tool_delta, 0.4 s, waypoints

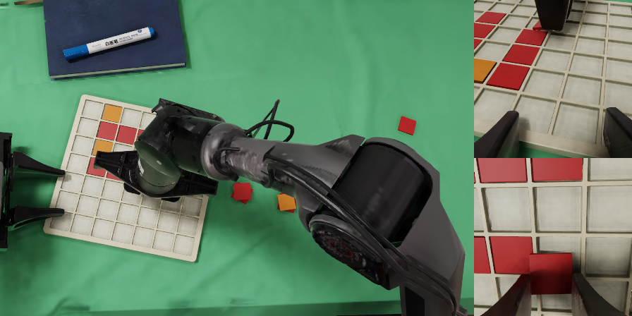R -26 841 231, -12 99 2, 97 12 -19, 24. L -162 849 220, 94 35 7, 8 -2 -100, 50. Camera 865, 11 94 31, 99 -11 0

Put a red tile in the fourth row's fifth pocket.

R514509501496505499493 L471499498500487499501
